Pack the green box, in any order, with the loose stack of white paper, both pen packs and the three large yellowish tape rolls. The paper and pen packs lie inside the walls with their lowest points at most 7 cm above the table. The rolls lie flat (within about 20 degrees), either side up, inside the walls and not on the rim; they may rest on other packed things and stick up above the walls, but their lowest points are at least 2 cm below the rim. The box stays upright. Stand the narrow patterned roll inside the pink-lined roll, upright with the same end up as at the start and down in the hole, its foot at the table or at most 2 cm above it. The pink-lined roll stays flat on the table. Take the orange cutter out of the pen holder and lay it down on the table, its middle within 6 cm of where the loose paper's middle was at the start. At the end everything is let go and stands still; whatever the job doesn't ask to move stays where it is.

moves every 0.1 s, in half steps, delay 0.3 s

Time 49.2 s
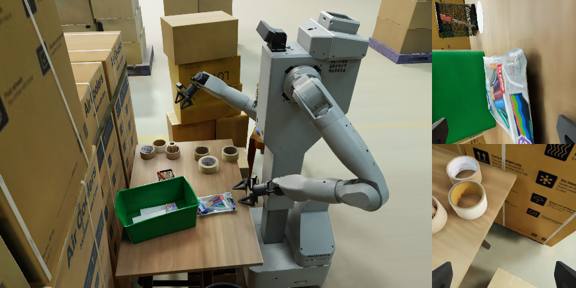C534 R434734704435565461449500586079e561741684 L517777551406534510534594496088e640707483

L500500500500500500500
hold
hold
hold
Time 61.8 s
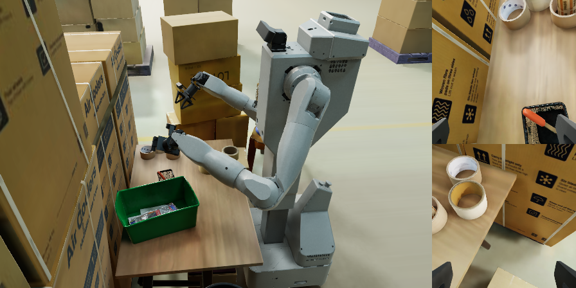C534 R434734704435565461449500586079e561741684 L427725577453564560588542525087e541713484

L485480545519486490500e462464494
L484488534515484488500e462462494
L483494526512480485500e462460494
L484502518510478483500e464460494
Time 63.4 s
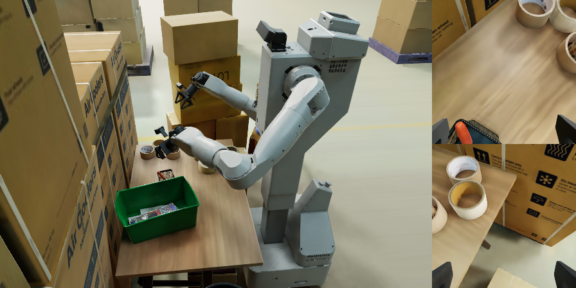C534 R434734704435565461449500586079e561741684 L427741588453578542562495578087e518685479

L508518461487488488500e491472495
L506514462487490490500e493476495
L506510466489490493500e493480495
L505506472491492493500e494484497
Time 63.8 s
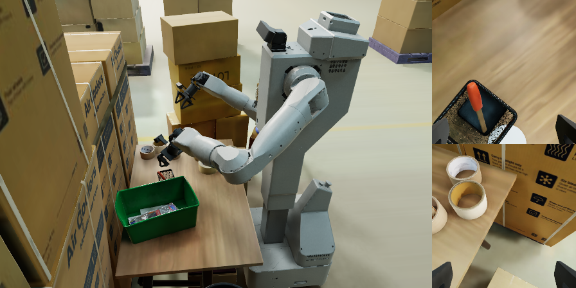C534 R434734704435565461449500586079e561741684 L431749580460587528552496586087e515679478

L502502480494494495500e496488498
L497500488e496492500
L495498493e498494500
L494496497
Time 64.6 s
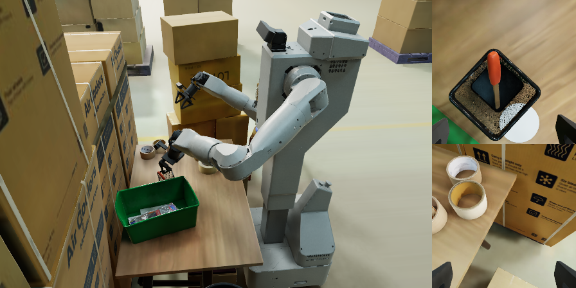C534 R434734704435565461449500586079e561741684 L434752573466592519546499589087e514675477

hold
hold
hold
hold
L496508502498500500460
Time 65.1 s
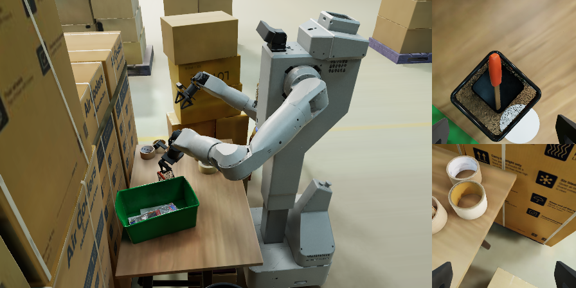C534 R434734704435565461449500586079e561741684 L433752573465592519545499589087e514675477

L492518503498500500460
L491524507498500500460
L493524509500500500477
L497518510500502500493e505526511
L499518506e507528509
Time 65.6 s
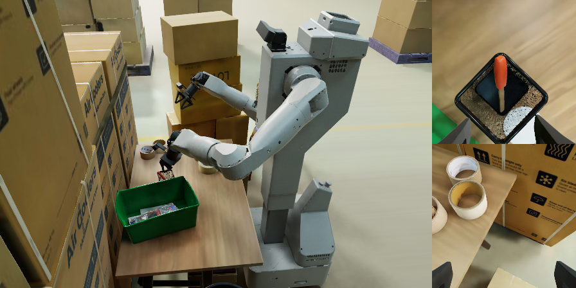C534 R434734704435565461449500586079e561741684 L432753572465592517544500590044e513675478

L504526504
L504526504
L499516506
L499514508
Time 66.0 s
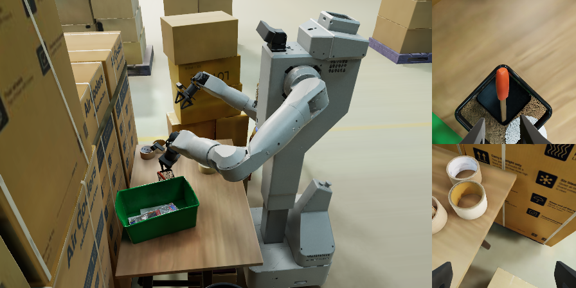C534 R434734704435565461449500586079e561741684 L429755573464592517544501590029e513678480

L499516506
L501514506
L502510504
L502504504
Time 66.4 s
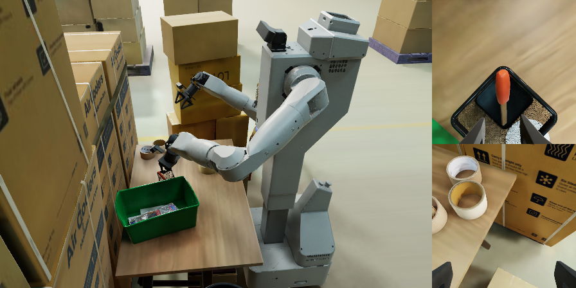C534 R434734704435565461449500586079e561741684 L428758573464592517545501590029e513680481

L502502504
L504502504
L504502504
L504502502
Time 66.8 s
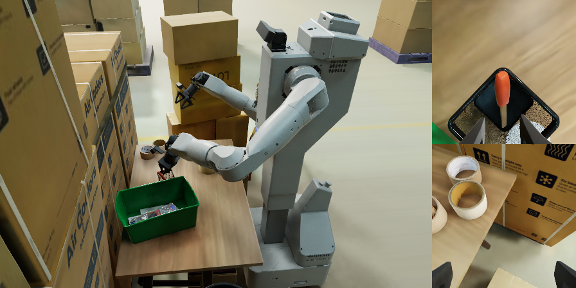C534 R434734704435565461449500586079e561741684 L428759573465592517545501589029e512680482

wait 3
L498510502
L498520502
L498528504
L498530504
L494526503
L494524503502500500500e505524511
L493522505502500500495e507526513
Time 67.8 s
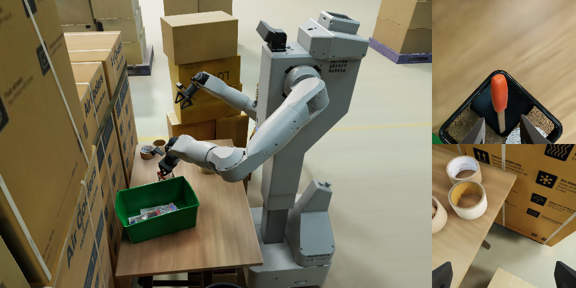C534 R434734704435565461449500586079e561741684 L428763574465592517545500589029e512682483

L498530502500498498495
L500526502498500498495
L497516506
L498504504500500500495
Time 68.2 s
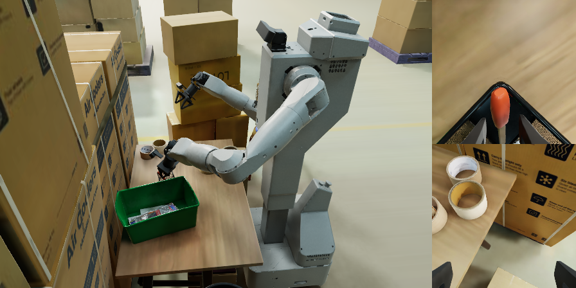C534 R434734704435565461449500586079e561741684 L426768575464591518545500589025e513685485

L498500500500500500495
L500500498500500500495
L500500498500500500495
L500500500500500500495
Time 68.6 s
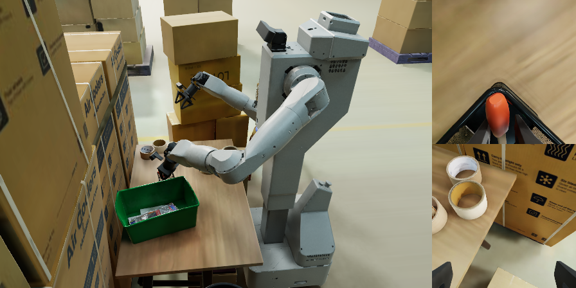C534 R434734704435565461449500586079e561741684 L426771575465592518545500589019e512687487

L498500500500500500495
L500500500500500500495
L500500500500500500495
L496474500500500500507
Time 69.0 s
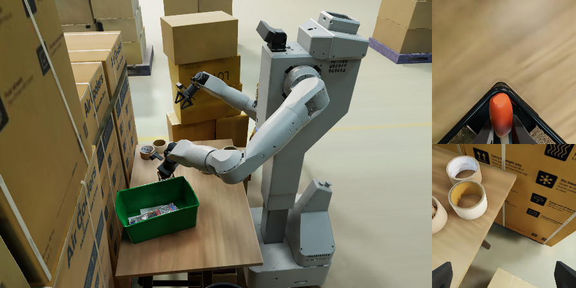C534 R434734704435565461449500586079e561741684 L426771575465592518545500589015e512687487

L494448501
L492420503504500504500
L484402502505498509500
L482398498505498511500
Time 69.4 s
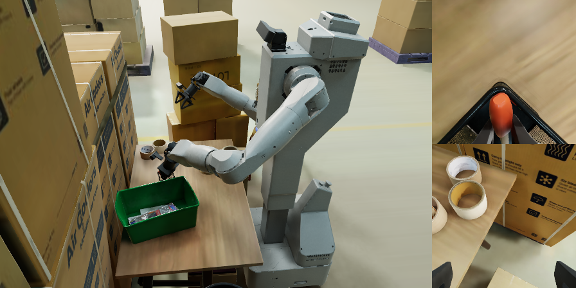C534 R434734704435565461449500586079e561741684 L427770576466592518545500589015e512686487

L486404496503500508500
L492420499503500508500
L492428499503500508500e494456481
L496460498e493466489
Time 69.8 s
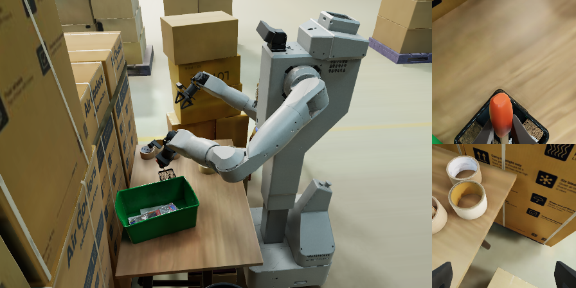C534 R434734704435565461449500586079e561741684 L424751577461589521545499589015e512681483

L494478495
L492490497
L500502498
L502504496
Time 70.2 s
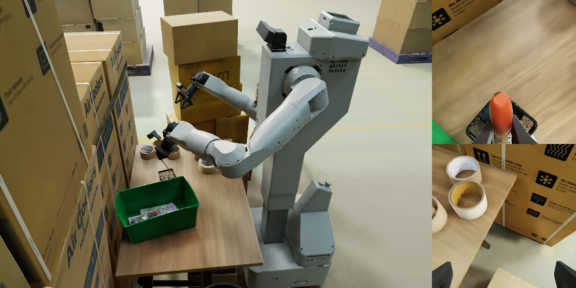C534 R434734704435565461449500586079e561741684 L423739578457587523546499589015e511674480

hold
hold
hold
hold
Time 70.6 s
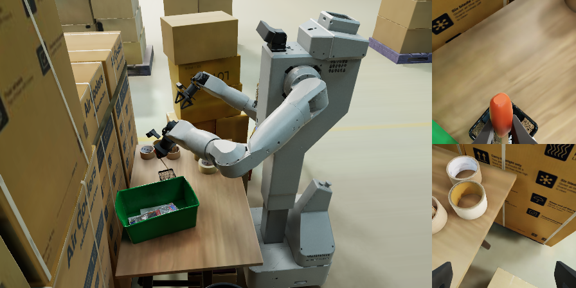C534 R434734704435565461449500586079e561741684 L423739577456587523546499589015e512674479

hold
L522498502498510500500
L542498503496520498500
L562496503496528498500
L564494499494530499500
L564490499496530500500
L560492501496530500500
L562502501494532499500
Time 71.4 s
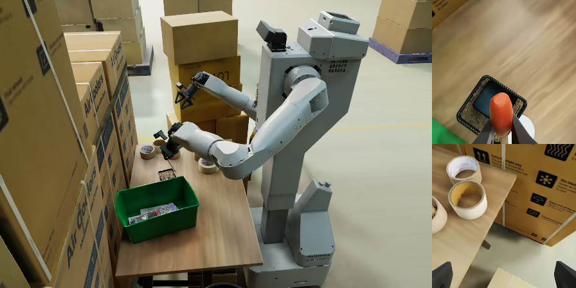C534 R434734704435565461449500586079e561741684 L431741578462589526556500583015e514673477

L564510499494532499500
L564516501496532498500
L560516501496532500500
L556520502494532499500
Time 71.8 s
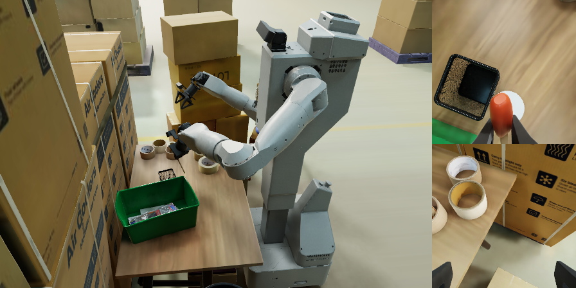C534 R434734704435565461449500586079e561741684 L447742579470590532575502566015e518669471

L558522505496532500500e513510491
L556524504496532500500e517520492
L560532503496530498500
L574546500494532495500
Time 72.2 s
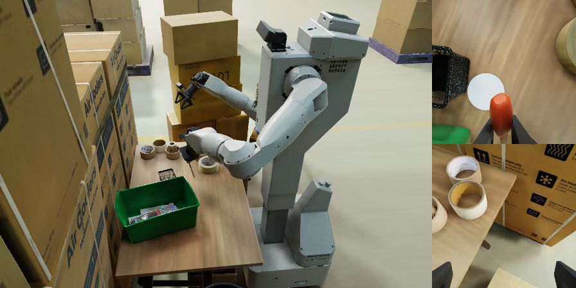C534 R434734704435565461449500586079e561741684 L460747579480592534589502546015e520666468

L566534505496532498500e508512497
L555524508496532500500e510518499
L553526508496532500500
L570538502496532496500
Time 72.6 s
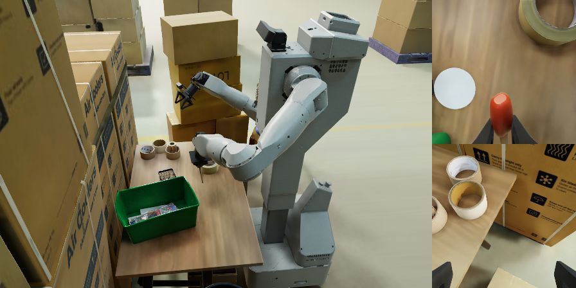C534 R434734704435565461449500586079e561741684 L474755579490593535597501524015e522668467

L564532507496532498500e512528501
L551530514498528500500e513538506
L557544511496526496500
L555550512496522496500
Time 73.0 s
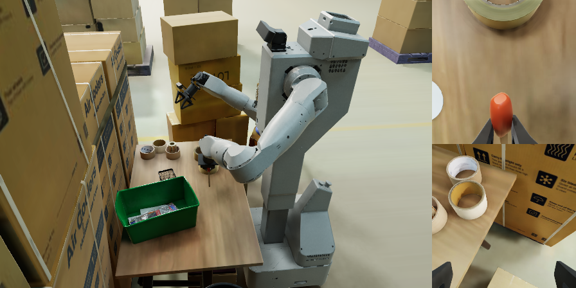C534 R434734704435565461449500586079e561741684 L485760579498594533600502501015e523670467

L540544521498518498500e504542517
L526542523500514500500e508548517
L528548519500510498500
L526548519500506496500
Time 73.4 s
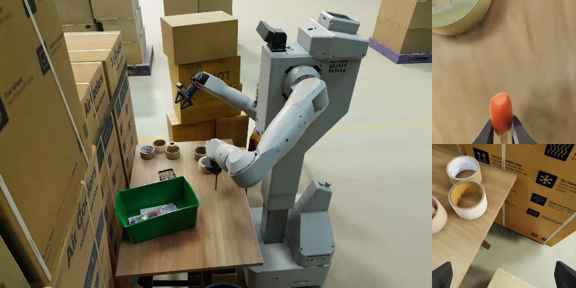C534 R434734704435565461449500586079e561741684 L495767581505595530599500485015e524675468

L514544522e514552522
L504542519e522558519
L512546517
L519544510
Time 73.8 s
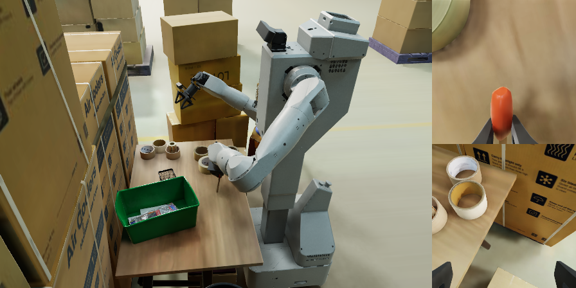C534 R434734704435565461449500586079e561741684 L498775585507595530598500478015e524683472

L511532511e521542514
L501514508500502500525e519532508
L507510505500500500525
L516510500498500496515
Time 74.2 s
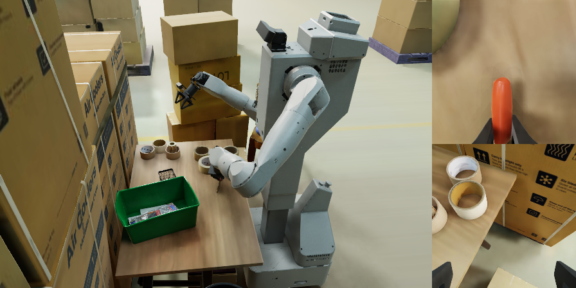C534 R434734704435565461449500586079e561741684 L499783587508595530598499478014e527691475

hold
hold
hold
hold
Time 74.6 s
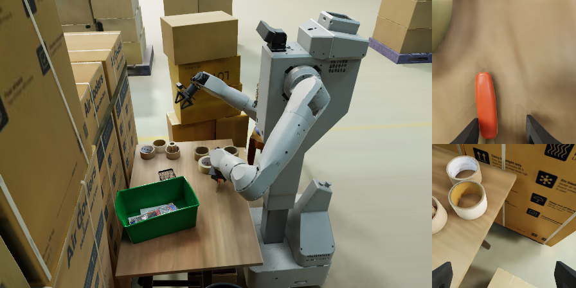C534 R434734704435565461449500586079e561741684 L500786588507595530597500477039e530696476

L498470496504500500500
L497442492506500499500
L497420477513500495500
L486412468518500498500e550476447
L486420462518498498500e562482447
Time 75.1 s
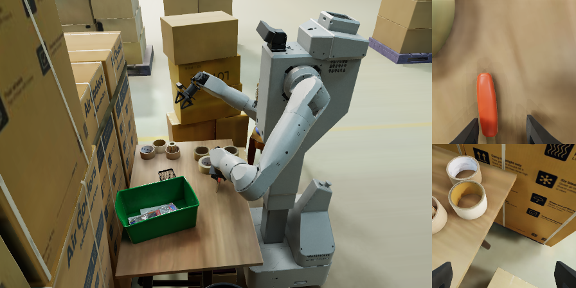C534 R434734704435565461449500586079e561741684 L501783588508595531597499477039e531695475

L497440459519498496500
L523480474509500491500
L507494489
hold
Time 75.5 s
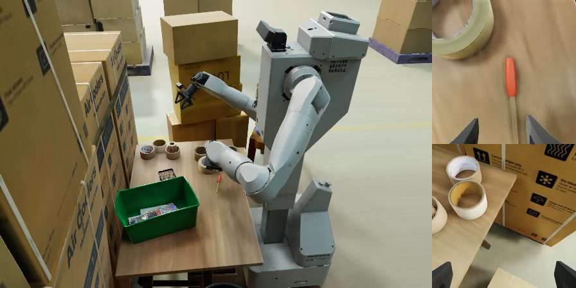C534 R434734704435565461449500586079e561741684 L495764583508590543597502478039e537689466

L502498504
hold
hold
hold
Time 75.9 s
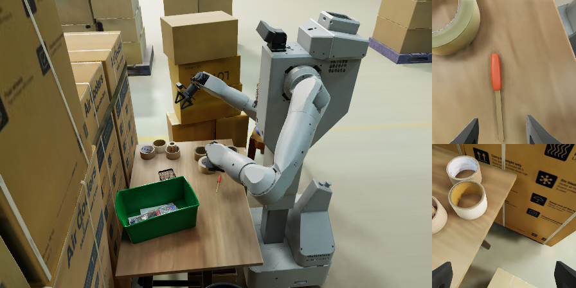C534 R434734704435565461449500586079e561741684 L498763581511589545597499478039e540688464

hold
L508502519500506500500
L516502536500512500500
L522502555500516502500
L525502561498518502500
L525500565498518502500e469536547
L521498567500518502500e470538549
L521500567500516502500
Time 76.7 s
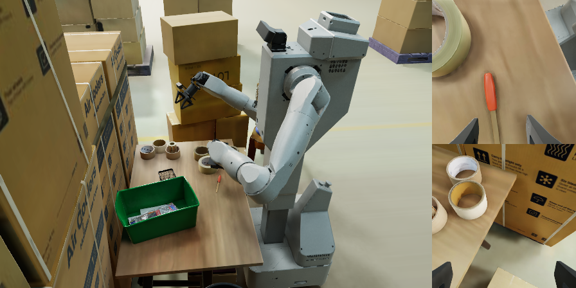C534 R434734704435565461449500586079e561741684 L502764588514589544596500470039e537691468

L537508563498518498500
L529504564498520500500
L523500565498520502500e471532557
L519500565500518502500e475536560
